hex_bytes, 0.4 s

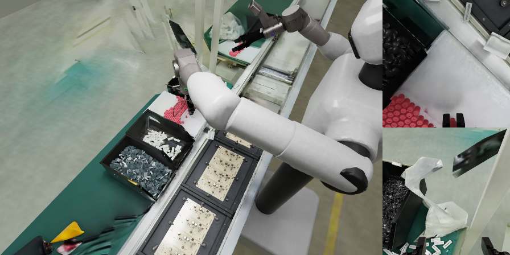R 214 592 924, -79 59 19, 25 3 97, 70. L -4 732 621, 8 100 1, 26 -1 -96, 8. Camera 829, 0 81 59, 100 0 0

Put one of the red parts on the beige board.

8008008008008008000008648847F98188047ADFFF
